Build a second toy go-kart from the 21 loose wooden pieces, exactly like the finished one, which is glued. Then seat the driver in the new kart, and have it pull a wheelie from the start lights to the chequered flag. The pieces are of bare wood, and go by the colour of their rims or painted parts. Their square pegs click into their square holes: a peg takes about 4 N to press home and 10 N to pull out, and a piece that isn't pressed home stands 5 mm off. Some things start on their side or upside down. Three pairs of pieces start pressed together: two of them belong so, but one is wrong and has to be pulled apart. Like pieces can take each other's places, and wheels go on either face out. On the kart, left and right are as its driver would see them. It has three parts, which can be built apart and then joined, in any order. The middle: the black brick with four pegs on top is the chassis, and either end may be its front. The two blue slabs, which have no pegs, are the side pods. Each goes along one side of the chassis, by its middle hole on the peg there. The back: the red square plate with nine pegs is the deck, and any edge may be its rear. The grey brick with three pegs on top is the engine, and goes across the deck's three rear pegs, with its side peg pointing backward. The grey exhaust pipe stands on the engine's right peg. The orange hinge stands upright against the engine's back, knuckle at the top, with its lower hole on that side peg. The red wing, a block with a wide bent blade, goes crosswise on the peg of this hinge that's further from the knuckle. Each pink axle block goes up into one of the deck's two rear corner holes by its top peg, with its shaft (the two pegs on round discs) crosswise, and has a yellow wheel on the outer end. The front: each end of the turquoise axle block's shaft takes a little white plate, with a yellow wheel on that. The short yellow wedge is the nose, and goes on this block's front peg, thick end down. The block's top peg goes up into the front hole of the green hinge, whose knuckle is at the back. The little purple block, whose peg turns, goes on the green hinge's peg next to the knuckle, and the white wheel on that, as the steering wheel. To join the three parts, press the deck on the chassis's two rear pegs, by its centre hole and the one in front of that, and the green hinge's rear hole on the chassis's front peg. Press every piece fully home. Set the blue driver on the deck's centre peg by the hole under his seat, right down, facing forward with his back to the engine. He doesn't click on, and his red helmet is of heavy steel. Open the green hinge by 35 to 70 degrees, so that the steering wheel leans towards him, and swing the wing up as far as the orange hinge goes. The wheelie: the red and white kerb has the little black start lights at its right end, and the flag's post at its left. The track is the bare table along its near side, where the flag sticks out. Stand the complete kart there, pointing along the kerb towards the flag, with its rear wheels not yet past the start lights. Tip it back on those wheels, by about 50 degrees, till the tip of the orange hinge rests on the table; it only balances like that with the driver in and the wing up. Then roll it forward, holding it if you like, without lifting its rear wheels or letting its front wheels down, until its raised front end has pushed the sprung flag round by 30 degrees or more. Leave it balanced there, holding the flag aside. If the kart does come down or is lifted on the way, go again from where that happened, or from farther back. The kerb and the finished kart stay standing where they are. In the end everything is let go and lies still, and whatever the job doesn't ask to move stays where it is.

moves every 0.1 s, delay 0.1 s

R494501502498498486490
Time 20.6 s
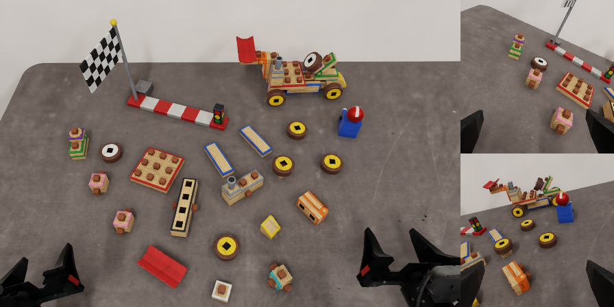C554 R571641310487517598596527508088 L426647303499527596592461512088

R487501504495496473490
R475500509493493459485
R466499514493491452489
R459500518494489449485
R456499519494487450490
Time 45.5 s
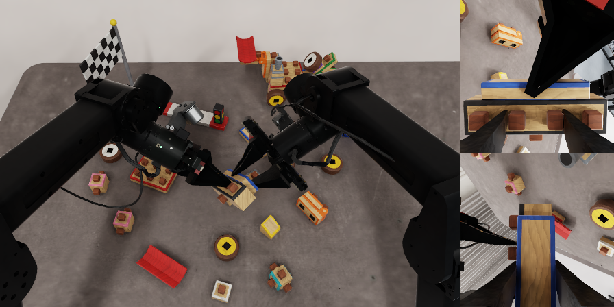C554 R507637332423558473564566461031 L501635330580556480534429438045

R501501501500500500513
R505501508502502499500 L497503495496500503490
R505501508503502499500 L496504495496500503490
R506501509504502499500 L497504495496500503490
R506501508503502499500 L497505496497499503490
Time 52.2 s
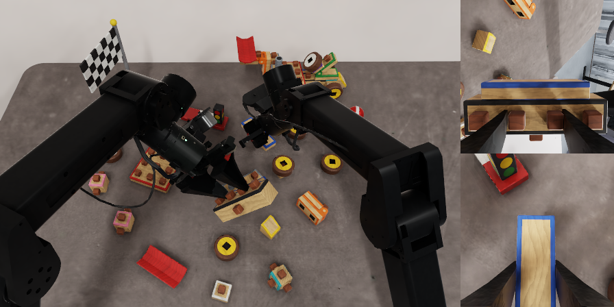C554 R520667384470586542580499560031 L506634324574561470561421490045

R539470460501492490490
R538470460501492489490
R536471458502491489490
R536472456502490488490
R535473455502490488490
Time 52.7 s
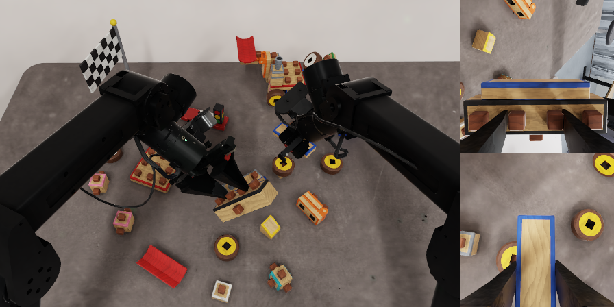C554 R539649365478589541571485569031 L506634324574561470561421490045

R534473454502489487490
R531474452501488486490
R530475450502487485490
R526476447502486484490
R524476446503485483490
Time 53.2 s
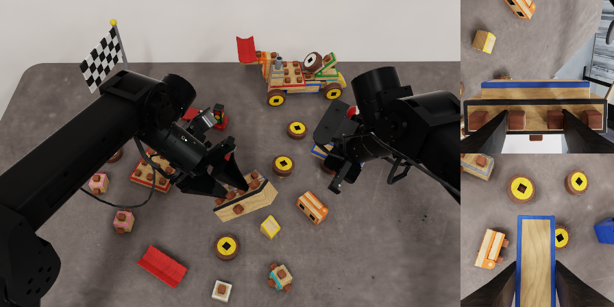C554 R555635343488589543553469579031 L506634324574561470561421490045

R516478443504483480490
R509479441504481478490
R494483443505478475490
R483487445506477473490
R467495456507478474490
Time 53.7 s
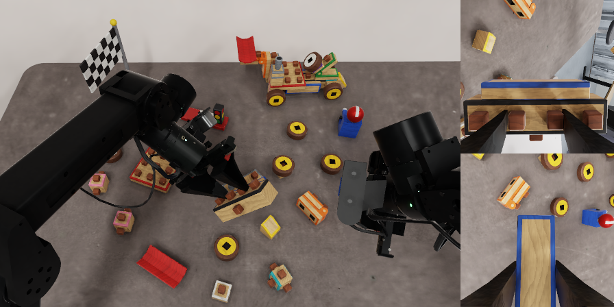C554 R558623317502586552513448585031 L506634324574561470561421490045

R459500467509480475490
R451505480509484479490
R449507489510487482490
R447507498510489485490
R446507502510489487490
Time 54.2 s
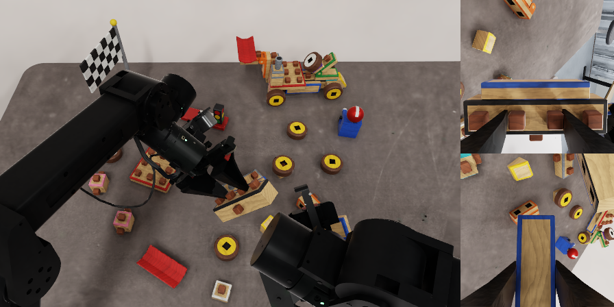C554 R533626304511576565465442574031 L506634324574561470561421490045

R444508507509490488490
R444509510509490489490
R450510516509490489490
R455510519508490489490
R478505519506493493490
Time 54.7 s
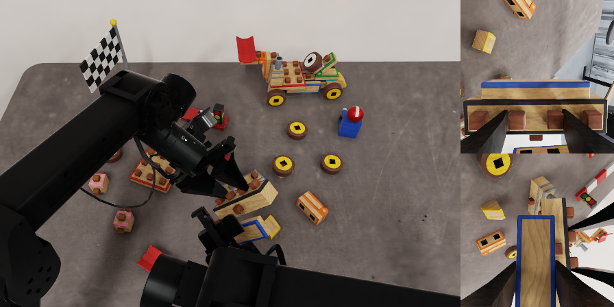C554 R506633307512565575442443559031 L506634324574561470561421490045

R499502516503497497490
R508498511
R505498504
R502498500
R502498500
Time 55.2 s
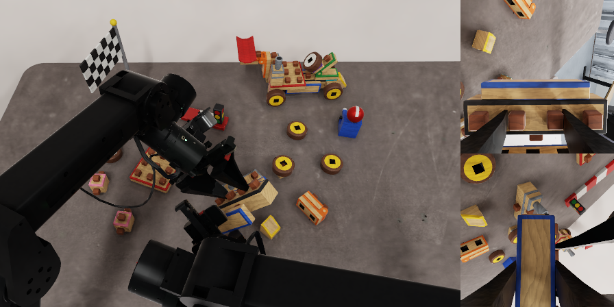C554 R502635312511562577438443555031 L506634324574561470561421490045

R503498500
R502498499
R502498500
R502499500
hold
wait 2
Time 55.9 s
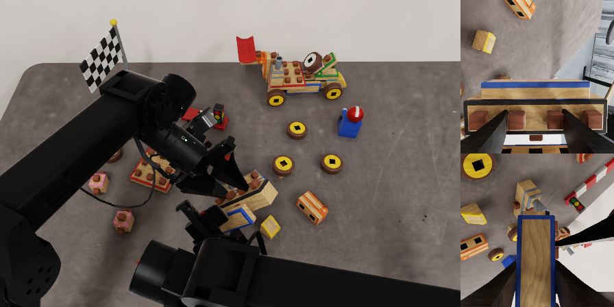C554 R503634312512562578438444554031 L506634324574561470561421490045

hold
R502500502
R503501504
R504502507
R502501505
R501501504
R501501504
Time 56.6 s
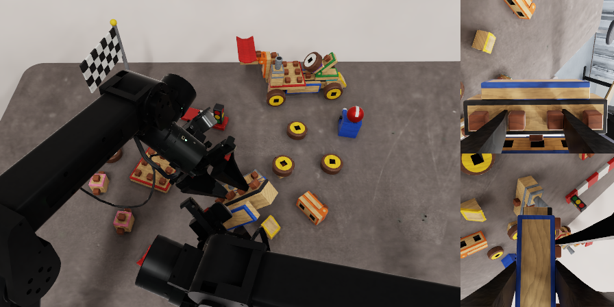C554 R505634314512561578437444554031 L506634324574561470561421490045

R501501504
R500501502
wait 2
R499501501500500500490
R499502501
R500502503
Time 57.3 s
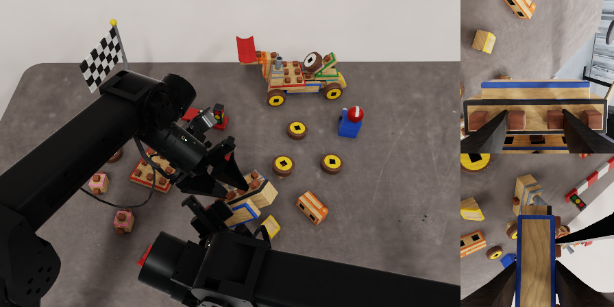C554 R505634315512561578437444554031 L506634324574561470561421490045

R502503505
R501502503
hold
hold
hold
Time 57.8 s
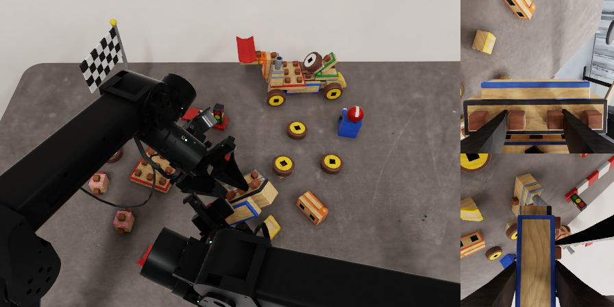C554 R505635316512561578437444554031 L507634324574561470561421490045

R502501502 L499499498
R504501505 L499499497499500500490
R504501505 L499499497
R505500506501501499490 L499498496498501500490
R507500507502502498490 L499497494497501500490
R506499506502502498490 L499497494497501500490
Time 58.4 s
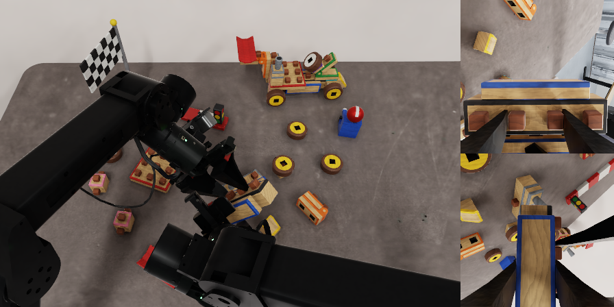C554 R505636317511562578437444553031 L506634324574561470561421490045

R506499505502501498490 L499497493
R506499504502501498490 L499497493497501500490
R506499504502502498490 L500497493497501500490
R506499504502502498490 L500497493497501500490
R506499504502502498490 L500497493
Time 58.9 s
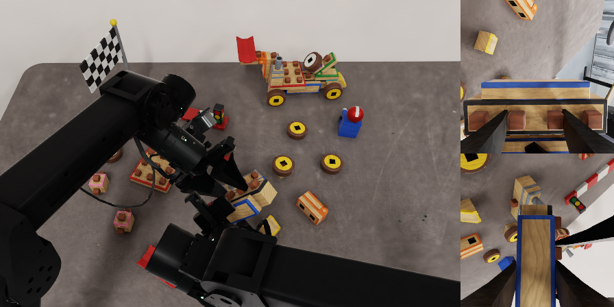C554 R505636317510562578436444553031 L506634324573561470561421490045

R505499504501502498490 L500497494
R504499503 L500497496
R504498503 L500498496
R503499502 L500498496
R503499502 L500499496
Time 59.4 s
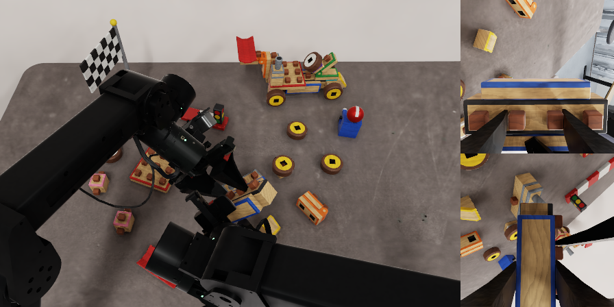C554 R506636318512561578436444553031 L506634324573561470561421490045

R503499502 L500499496
R503499502 L500499496
R503499502 L500499496
R503499502 L500499496
R503499502 L500499496
R503499502 L500499496
R503499502 L500499496
R503499502 L500499496
R501500501 L500499498499500500490
R500501500500500500490 L500500500500500500490
R500500500500500500519
R500501500500500500519
R498501498499499501513 L501500503
R493502495498497502500 L501502509505499500490
R492502495498497502500 L500502509505499500490
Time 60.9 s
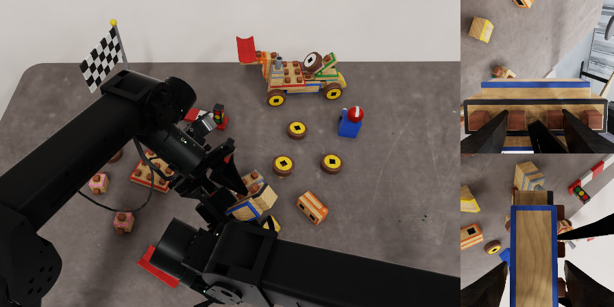C554 R509635319516559579436445554049 L506633322573559466561421493045

R491502494497497503500 L500502507504499500490
R491502494497497503500 L499501505
R494501496498498502500 L499501503
R496500499
R497494493
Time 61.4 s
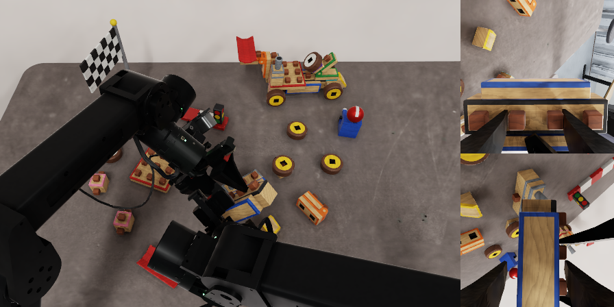C554 R507636318513561578436445554049 L506634324573561469561421490045

R496490487
R499479480498503503500
R504469478497506506500
R517463481489516518500 L484503497509503504490
R529462484481526529500 L468507495518506507490
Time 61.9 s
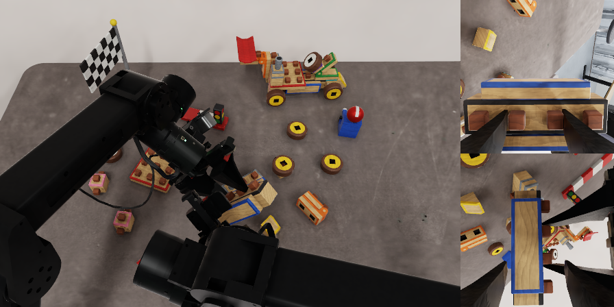C554 R506626311511565576443442558049 L505634323573562470562422489045

R537480493476536533500 L450510494524508509490
R537501498472541533500 L441513493525510510490
R532529505471543528500 L438516492523511511490
R527543510472544525500 L438516492522511511490
R518554515475539519500 L439517492521512511490
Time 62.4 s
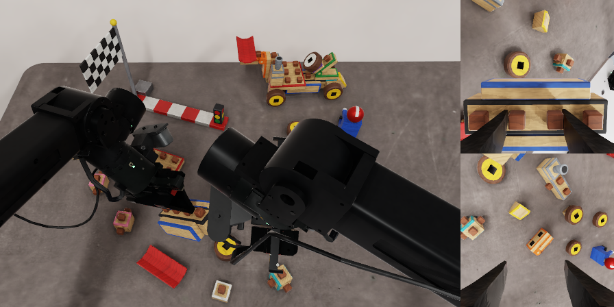C554 R522623312507592538517462591049 L480639318558580485570442458045

R510558518479533514500 L438518492520512511490
R502560519484525510500 L439520492519513512490
R500559520488521507500 L439520492518513513490
R497558521491516504500 L441523492518514514490
R495558521493513503500 L442526492518515516490
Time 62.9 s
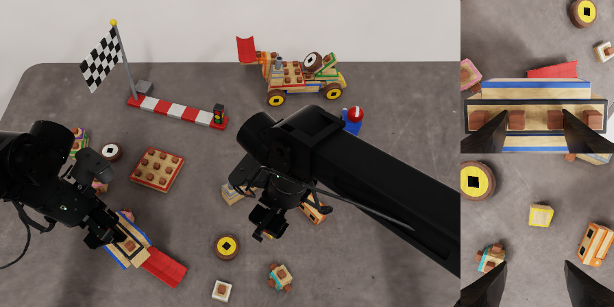C554 R526651321502600507561494579049 L450648311540592501569471434045

R496544513495508502500 L453534495516515516490
R498530506498504502500 L464540498515514515490
R499513502 L482533501510509509490
R500506501 L493522505505504504490
R501503499 L499509506503502501490
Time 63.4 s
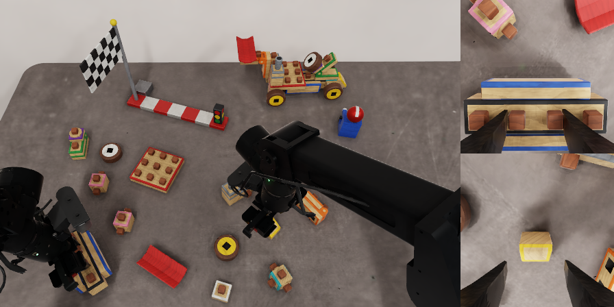C554 R525666326499600502568499573049 L433664307522597513559497419045

R501503498 L500503502
R502503498
R502502499
R501501499
hold
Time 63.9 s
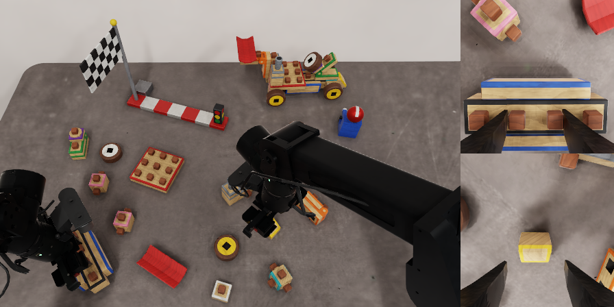C554 R525667326499600502569499573049 L433666308522596515559499419045

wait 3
L499504500
L499507500
L499507501
L498506501499499501490
L498506501
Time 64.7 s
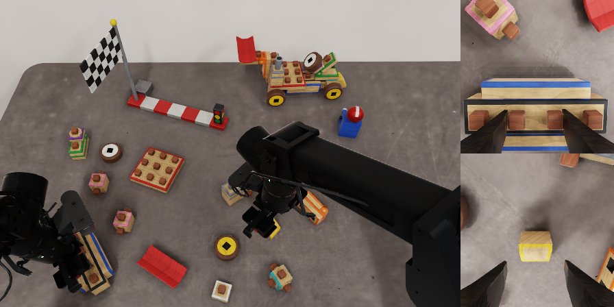C554 R525667326500600501569499573049 L433668308522597515558499419045

L499506501
L499504501
L500502500
hold
hold
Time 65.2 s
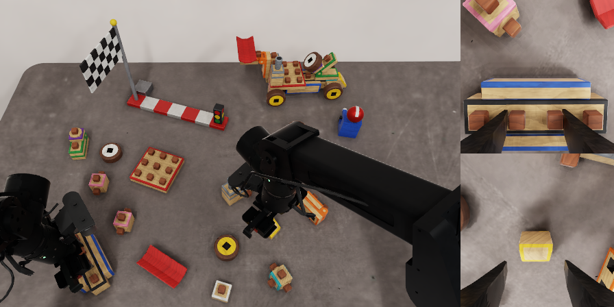C554 R525667326500600501569499573049 L433669308521597514558499419045

hold
R500506500
R500512500499500499500
R500510500
R500508501
R500507502
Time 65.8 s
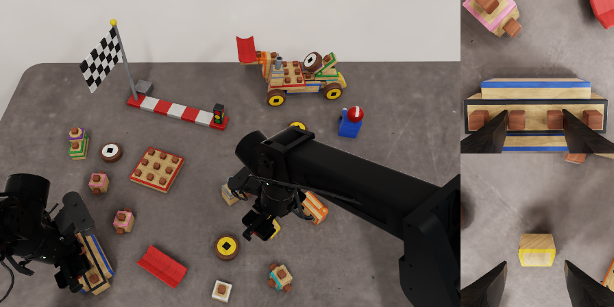C554 R525670325501600500569500573049 L433669308521597514558499419045

R500509501
R500509501
R500505502
R500505502
R500507501
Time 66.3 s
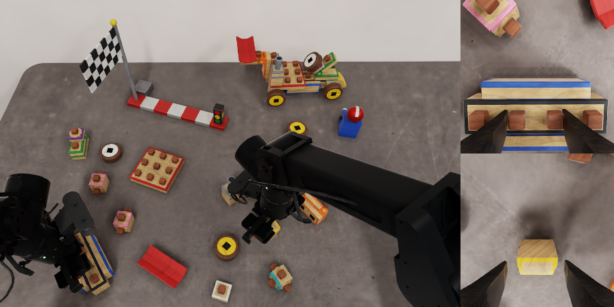C554 R525673325501600500569500573049 L433669308521597514558499419045

R500506501
R500503501
R500501502
R500501501501500500490
R500501501501500500490
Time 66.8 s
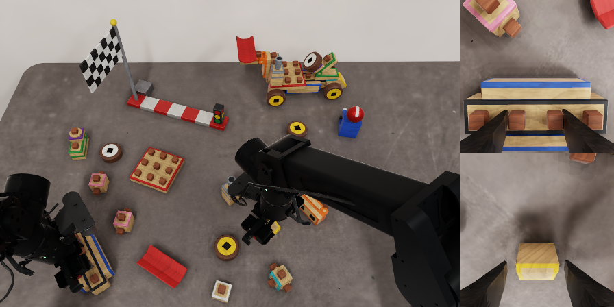C554 R525675325501600500569500573047 L433669308521597514558499419045

R500500501500500500494
hold
hold
hold
R501500500500500500479
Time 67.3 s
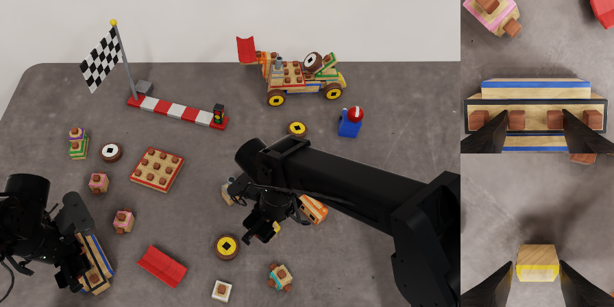C554 R525675326500600500569499573039 L433669308521597514558499419045

R501500500500500500479
R501500500500500500488
R501500500500500500488
R500500500500500500488
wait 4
R500492500 L500500500500500500514
R500484500 L500500500500500500512
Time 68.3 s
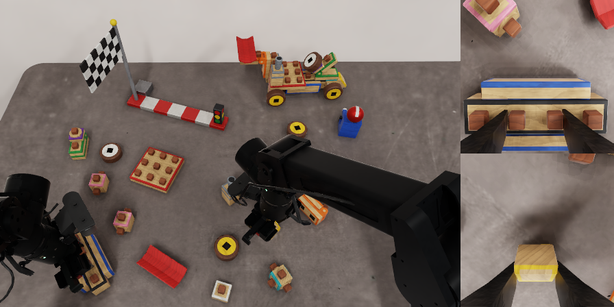C554 R525675326501600500569500573031 L433669308521597514558499419046

R500470498500509501490 L499500500500500500508
R500460496500518501490 L498500502
R501460486500534501490 L496492501
R502465476499547500490 L495484500
R502473470498553500490 L490469506504493501500
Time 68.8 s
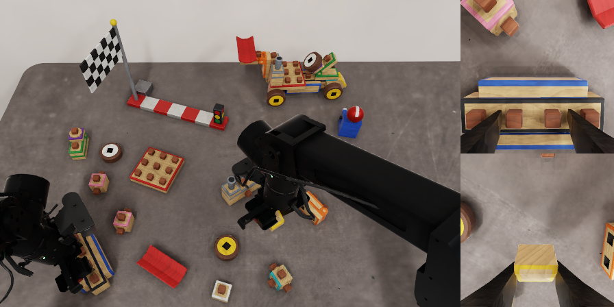C554 R525662324499600502582500557031 L433669308521597513559498419055

R502479468498555501490 L488459513507486500500
R503486468498556501490 L484465533510477499500
R502489469499557500490 L483476549512471498500
R502496470499557500490 L482486561514469496500
R503501471499557500490 L482489566515470495500
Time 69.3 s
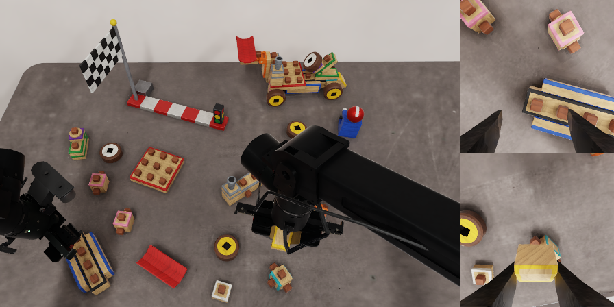C554 R526652308499600500595501468031 L425657320513594530580508441055

R503516478499553500490 L483493567516472494496
R501528483500550500490 L483495568517473493500
R500527493501531500490 L484499568518474492495
R498519500501514500490 L484502568519474491500
R498509503502504500490 L486509565519475489500
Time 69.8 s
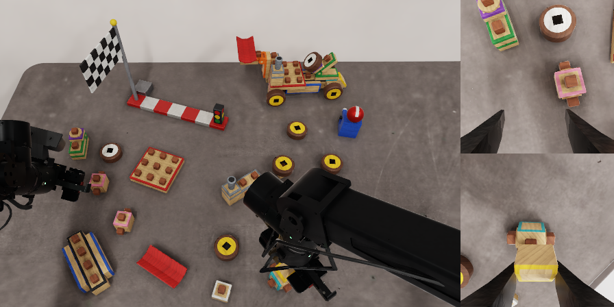C554 R528661299500600498554499416031 L417660349502584554598509482051

R500503501 L487515563520475489500
L491514544515483492500
R502499500 L495510527510491496500
R502500500 L499500515506497499500
R502500500 L500496508504499500500
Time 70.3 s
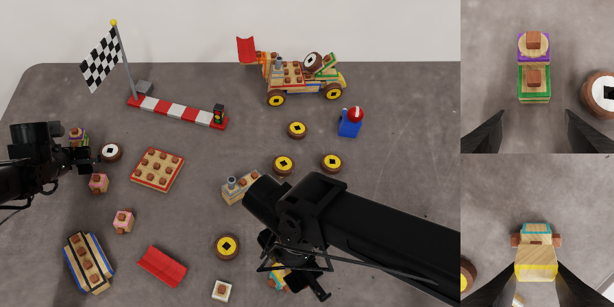C554 R527662299499600499552500415031 L412669368494573568600499510050

R502500500 L500494505
L499494505
L500495504
L500495504
L500495504
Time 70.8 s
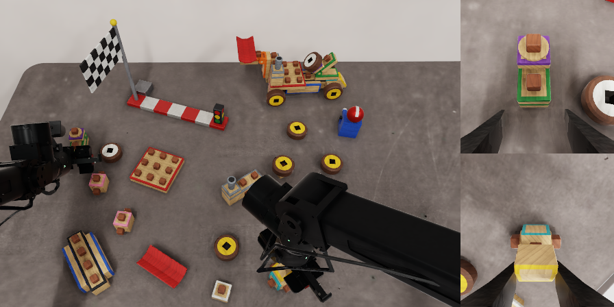C554 R527662299499600500552500415031 L412670369494572569599499510050

L500496503
L500497502
L500498501
hold
R500503500
R500506500
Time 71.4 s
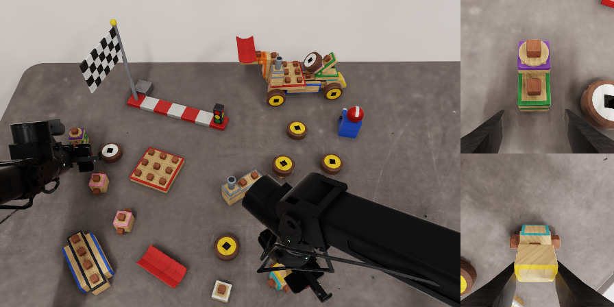C554 R527662299500600500552500415031 L412669369494571570599499511050

R499506501
R498504502
R499502502
hold
hold
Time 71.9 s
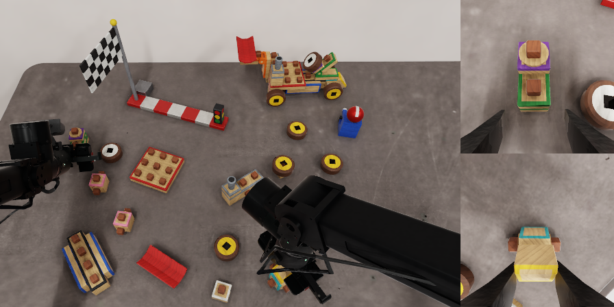C554 R527664299500600500552500415031 L412669369494571570599499511050

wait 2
R499501501
R500502501
R500504500
R500505500
R500504500
